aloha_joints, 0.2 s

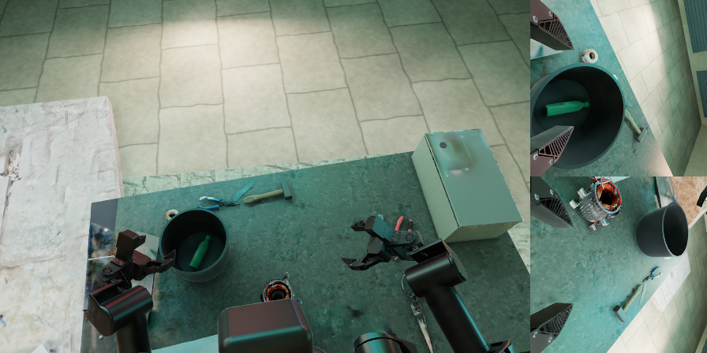R joints 19 -53 -18 -127 -17 39 61, 381 -271 217, 33 61 -72, 89 -46 2, 103. L joints 4 13 16 -137 -35 65 -76, 430 295 221, 65 -37 -67, -50 -86 -1, 103. Camera 7 -22 1348, 49 -2 -87, -8 -100 -2
[0.076, 0.234, 0.278, -2.388, -0.612, 1.139, -1.335, 1.00, 0.323, -0.929, -0.312, -2.218, -0.299, 0.686, 1.070, 1.00]

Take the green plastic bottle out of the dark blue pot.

[0.013, 0.227, 0.110, -2.365, -0.670, 1.208, -1.282, 1.00, -0.007, -1.034, 0.062, -2.161, -0.273, 0.658, 1.131, 1.00]
